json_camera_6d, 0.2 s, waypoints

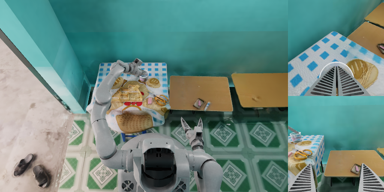R 333 164 1242, 4 -62 78, 100 3 -2, 119. L 10 -200 1496, 54 1 84, 63 65 -41, 0. Camera 1502, -2 -51 -86
{"right": {"position": [0.333, 0.164, 1.242], "rotation": [0.013, -0.781, -0.625, 0.999, 0.033, -0.021], "gripper": 0.119}, "left": {"position": [0.010, -0.200, 1.496], "rotation": [0.554, -0.756, -0.349, 0.634, 0.655, -0.412], "gripper": 0.000}}

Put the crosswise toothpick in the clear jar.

{"right": {"position": [0.333, 0.164, 1.242], "rotation": [0.013, -0.781, -0.625, 0.999, 0.033, -0.021], "gripper": 0.119}, "left": {"position": [0.008, -0.196, 1.503], "rotation": [0.562, -0.751, -0.345, 0.633, 0.660, -0.405], "gripper": 0.000}}
